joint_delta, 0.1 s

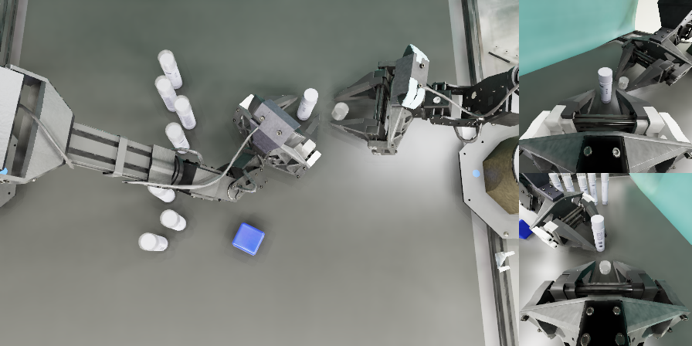R joints -35 13 73 -26 -56 1, 119 -168 23, 15 85 -51, 98 -17 1, 38. L joints -5 43 7 105 52 -137, 111 -99 31, 72 -62 -33, -66 -75 -2, 41. Camera -137 -3 677, 21 -3 -98, 1 -100 4

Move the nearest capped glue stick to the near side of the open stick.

R491412526462557544501 L488424530461498547501
